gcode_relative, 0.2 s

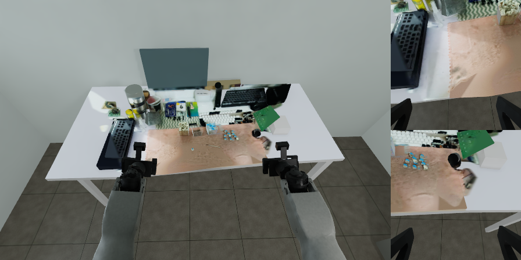R 597 -280 225, 80 -6 -60, 2 -99 13, 89. L 593 294 218, 77 10 -63, 0 -99 -15, 89. Base. Camera 158 61 943, 64 0 -77, 0 -100 0

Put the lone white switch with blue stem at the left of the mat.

M100 (base) 9.3 2.5 0.0
